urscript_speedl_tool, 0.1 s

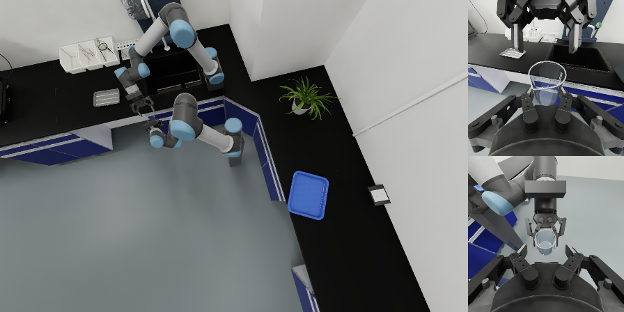R -617 1163 597, 32 71 -63, -89 -1 -46, 85. L -595 1239 558, -38 58 72, 89 0 46, 54. Camera 1468, 0 97 24, 100 0 0

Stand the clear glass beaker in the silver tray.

speedl(in_tool([0.001, 0.002, 0.084, 0.00, 0.00, 0.00]), a=5) # right
rq_move(0) # right
speedl(in_tool([0.000, 0.000, 0.000, 0.00, 0.00, 0.00]), a=5) # left
rq_move(214) # left
